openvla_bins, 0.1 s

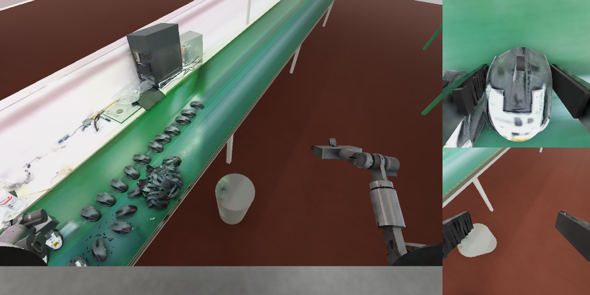R 500 1 1038, -1 -15 99, 100 0 1, 96. L -879 448 1075, -21 46 86, 61 -62 49, 63. Base. Camera 1153, 1 -61 -79

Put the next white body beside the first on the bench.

128 128 128 128 128 128 252 127 123 123 128 128 127 157 128 128 128
